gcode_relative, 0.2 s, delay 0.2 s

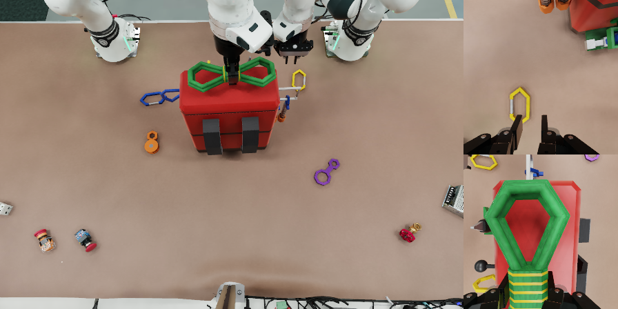R 407 15 407, -2 0 -100, 100 9 -2, 45. L 199 225 205, -1 9 -100, -9 -99 -8, 27. Camera 863 31 1039, -33 -2 -94, -1 100 -2

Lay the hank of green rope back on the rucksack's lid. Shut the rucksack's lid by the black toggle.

T1 G91 G1 X0.2 Y0.0 Z0.4 A0.1 B0.0 C0.3 S4.7
T2 G91 G1 X-5.0 Y9.0 Z-35.9 A-0.3 B3.6 C-0.7 S26.9
